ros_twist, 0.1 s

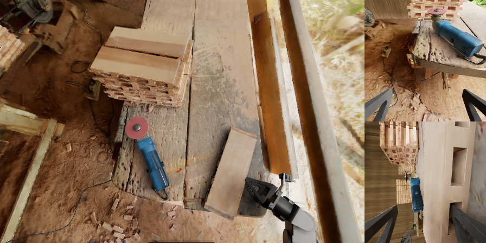R 629 -240 64, 63 74 -24, -9 -24 -97, 76. L 450 221 75, 93 -2 -37, -2 -100 1, 99. Camera 645 -11 634, 35 0 -94, 0 -100 0

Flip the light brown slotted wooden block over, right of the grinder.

right_twist: {linear: {x: 0.009, y: 0.020, z: 0.001}, angular: {x: 0.00, y: 0.00, z: 0.00}}
right_gripper: {position: 0.074}
left_twist: {linear: {x: 0.000, y: 0.000, z: 0.000}, angular: {x: 0.00, y: 0.00, z: 0.00}}
left_gripper: {position: 0.099}
